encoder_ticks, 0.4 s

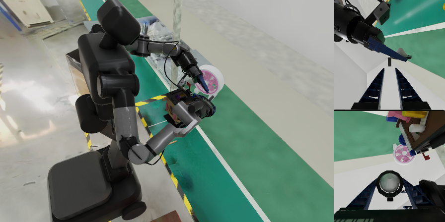R joints 6 -48 -16 -125 -72 48 89, 437 -257 292, 77 45 -44, -35 89 29, 72. L joints -70 23 -45 -82 -94 -43 55, 437 -224 351, 12 -90 -42, 40 43 -81, 30. Camera -130 -892 1081, 31 62 -73, 90 -43 1
2121,1498,1870,625,1229,2593,3058,72,1246,2305,1537,1114,979,1553,2670,30

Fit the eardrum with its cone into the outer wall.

2121,1498,1870,627,1228,2593,3058,30,1233,2273,1531,1158,979,1561,2687,30
